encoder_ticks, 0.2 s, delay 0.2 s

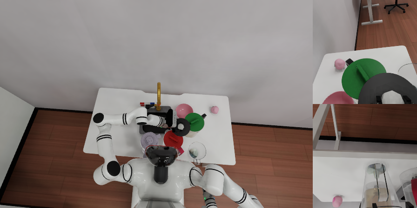R joints -26 74 -36 94 -101 -99 135, 29 -273 167, 82 8 -56, -9 100 0, 51. L joints -71 -81 -53 -105 98 -52 9, 295 -118 320, 11 -69 -72, -99 1 -16, 41. Camera -23 16 1345, 42 2 -91, 5 -100 0
1747,2890,1644,3119,895,917,3585,51,1238,1130,1446,857,3166,1462,2146,41

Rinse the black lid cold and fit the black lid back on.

1747,2890,1644,3119,895,917,3585,52,1125,1041,1469,920,3171,1446,2164,0
